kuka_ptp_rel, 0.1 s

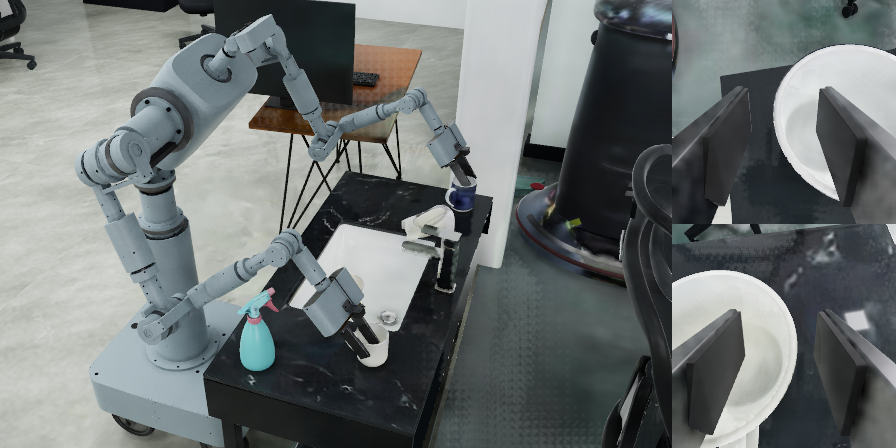R joints 159 -79 -94 -102 5 90 13, 591 -353 69, 64 -9 -76, -15 -99 -1, 41. L joints -150 -78 100 -105 -14 84 -3, 665 444 83, 61 -11 -79, -18 -98 0, 39. Camera 922 -1472 1206, -28 78 -56, 94 34 0

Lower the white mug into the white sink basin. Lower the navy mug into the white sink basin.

R: PTP_REL {A1 -0.13, A2 0.03, A3 -0.06, A4 0.11, A5 0.08, A6 -0.19, A7 -0.08}
R: GRIP(40.4)
L: GRIP(39.6)
